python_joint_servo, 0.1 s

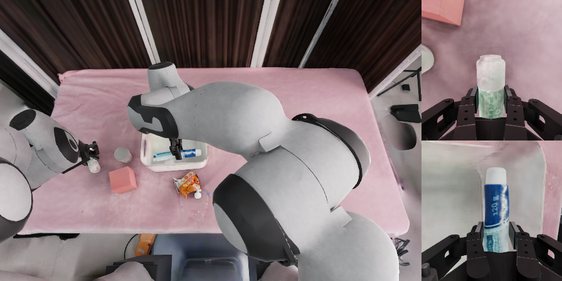R joints 23 33 11 -103 7 112 74, 436 96 89, -43 -3 -90, -90 -1 43, 34. L joints 1 16 21 -143 -15 157 140, 425 445 49, 1 0 -100, -51 86 -1, 31. Camera 146 -40 862, 40 2 -92, -1 -100 -3
right.servo_j([0.407, 0.569, 0.198, -1.794, 0.124, 1.962, 1.294])
right.gripper.move(0.034)
left.servo_j([0.026, 0.272, 0.366, -2.501, -0.270, 2.743, 2.448])
left.gripper.move(0.031)

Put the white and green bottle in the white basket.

right.servo_j([0.418, 0.616, 0.194, -1.817, 0.116, 2.038, 1.292])
right.gripper.move(0.000)
left.servo_j([0.006, 0.235, 0.393, -2.509, -0.221, 2.715, 2.412])
left.gripper.move(0.000)
